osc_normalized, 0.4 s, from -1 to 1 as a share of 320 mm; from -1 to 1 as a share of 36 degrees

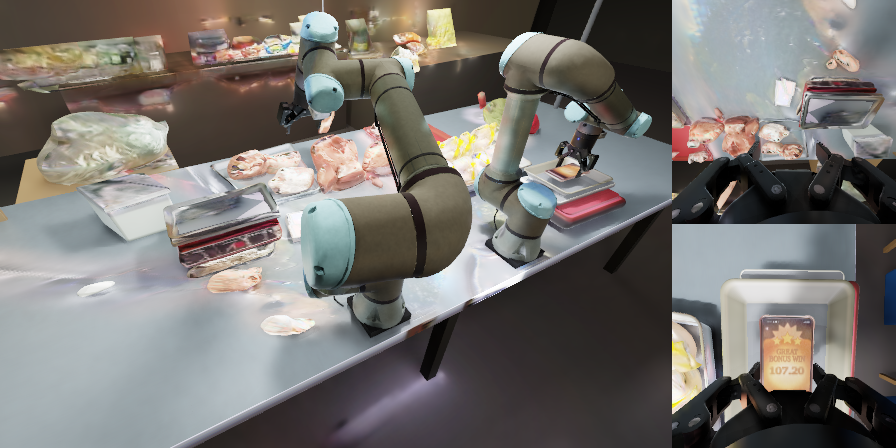R 133 -681 150, 1 0 -100, -100 5 -1, 81. L 373 342 435, 49 -1 -87, 1 100 0, 88. Camera -483 666 813, 70 -35 -63, -45 -89 0

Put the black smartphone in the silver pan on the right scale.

[0.000, -0.003, -0.058, 0.000, 0.000, 0.000, 0.06, 0.000, 0.000, 0.000, 0.000, 0.000, 0.000, -1.00]
